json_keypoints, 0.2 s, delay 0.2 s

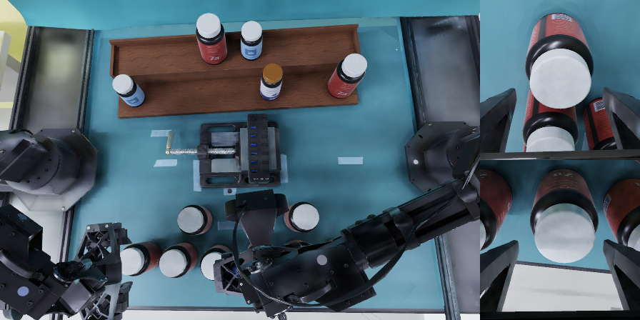R -202 -18 134, 0 0 -100, 13 -99 0, 65. L -204 235 130, 1 1 -100, 100 8 1, 65. Camera -133 4 676, 22 3 -97, -1 -100 -3
{"right": {"points": [-201.4, -18.2, 254.1, -207.3, 24.0, 134.1, -196.0, -60.2, 134.0]}, "left": {"points": [-205.3, 233.8, 249.8, -161.3, 238.6, 130.4, -246.5, 231.7, 129.3]}}

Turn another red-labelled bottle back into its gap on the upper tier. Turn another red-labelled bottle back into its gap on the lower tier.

{"right": {"points": [-201.2, -19.4, 236.0, -206.8, 22.1, 115.6, -195.2, -62.9, 116.4]}, "left": {"points": [-205.2, 235.2, 234.8, -160.5, 240.2, 115.4, -246.6, 232.9, 114.2]}}
